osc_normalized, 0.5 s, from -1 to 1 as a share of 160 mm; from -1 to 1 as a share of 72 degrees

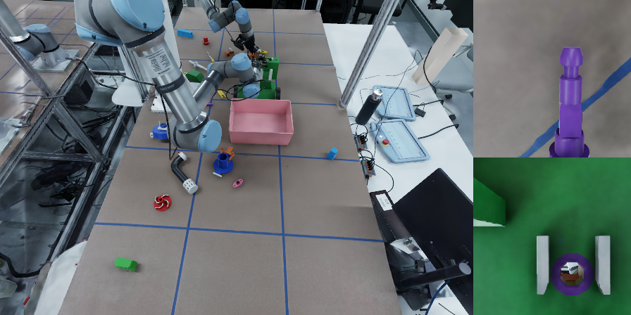R 444 63 270, 2 100 -1, -100 2 1, 53. L 448 410 52, 26 25 -93, -69 72 0, 14. Camera 420 -1132 1012, -3 57 -82, 100 5 0

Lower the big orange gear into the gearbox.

[0.000, -0.001, -0.002, 0.000, 0.000, 0.000, 0.71, 0.062, -0.648, 0.380, -0.047, 0.013, 0.286, 1.00]
